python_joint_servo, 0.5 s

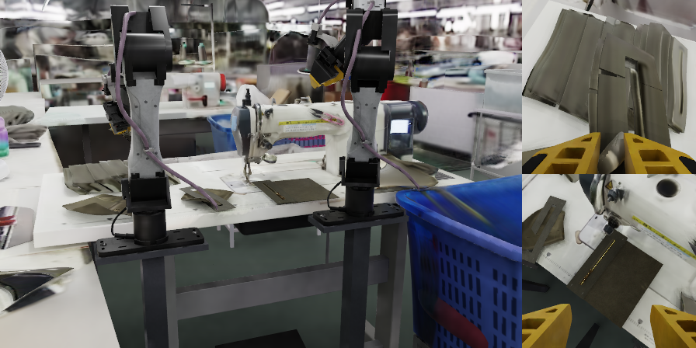R joints -28 60 77 -86 -36 -56, 202 -228 295, 54 38 -75, 57 -82 0, 50. L joints -3 72 48 -16 -7 -17, 370 231 181, 76 8 -64, 22 -96 14, 13. Camera -964 352 418, 91 -33 -27, -34 -94 0
right.servo_j([-0.497, 1.042, 1.345, -1.508, -0.629, -0.982])
right.gripper.move(0.050)
left.servo_j([-0.051, 1.249, 0.833, -0.283, -0.114, -0.292])
left.gripper.move(0.013)

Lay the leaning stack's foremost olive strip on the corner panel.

left.servo_j([0.172, 1.010, 0.637, -0.386, 0.064, -0.246])
left.gripper.move(0.000)
